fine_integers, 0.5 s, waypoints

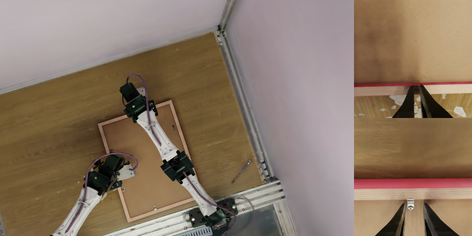R 481 -158 33, -1 -1 -100, 2 -100 1, 13. L 277 41 33, 0 1 -100, -100 -3 0, 0. Camera 331 -248 1233, 8 -2 -100, -29 -96 0
48095,-15850,3333,31288,262,-143,1288,27722,4143,3331,-22501,21782,176,0

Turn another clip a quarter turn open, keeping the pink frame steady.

48468,-15323,4917,31487,277,440,1226,27302,4634,1786,-22463,21763,987,0
